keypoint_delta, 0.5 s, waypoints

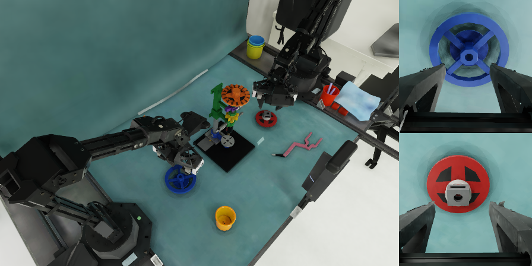R 259 738 678, -3 100 -2, -99 -3 12, 52. L -62 731 417, 3 100 4, 84 0 -54, 45. Camera 824, 0 80 60, 100 0 0

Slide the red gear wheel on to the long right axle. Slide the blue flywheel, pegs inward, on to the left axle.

R503507502510499505501502507 L501511500498501488490501493
